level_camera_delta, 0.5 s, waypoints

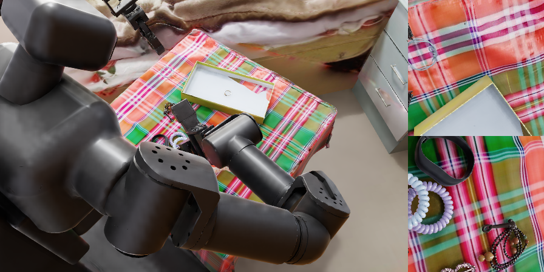R -68 969 540, -35 82 45, 80 1 60, 54. L -154 881 858, 42 90 -11, 48 -32 -82, 16. Camera 990, 0 86 51, 100 0 0

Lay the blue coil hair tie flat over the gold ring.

R502464503501500500486 L500500500500500500501
